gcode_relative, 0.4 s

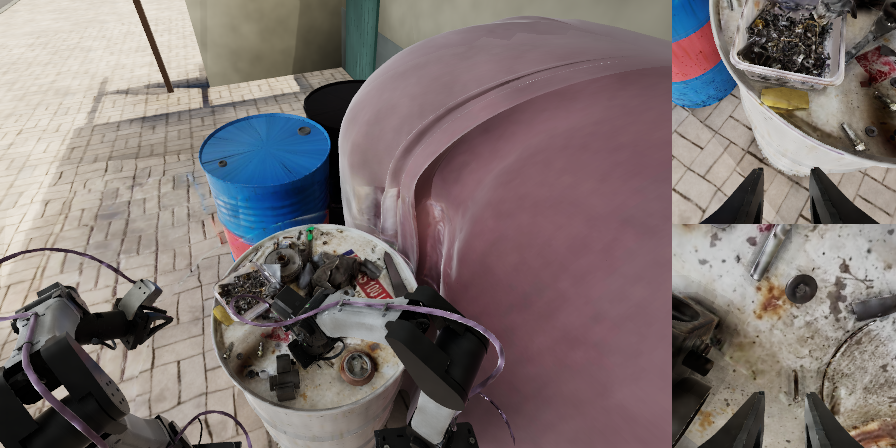R 197 -14 53, 10 13 -99, 61 -79 -4, 19. L 264 317 157, 49 -53 -69, -68 -73 7, 23. Camera -128 -63 834, 70 -4 -72, -7 -100 -2

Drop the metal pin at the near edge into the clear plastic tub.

T1 G91 G1 X0.0 Y0.3 Z0.5 A-0.2 B0.1 C0.0 S20.4
T2 G91 G1 X-0.2 Y0.5 Z-0.4 A0.0 B0.0 C0.0 S22.2
